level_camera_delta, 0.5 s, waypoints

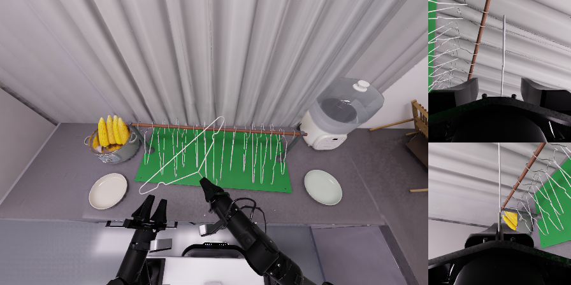R -31 452 138, -61 17 77, 29 96 2, 2. L -188 508 93, 23 -7 97, -32 -95 0, 60. Camera 865, 0 85 53, 100 0 0

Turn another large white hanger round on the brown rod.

R500504500499499499498 L501492529503502501501
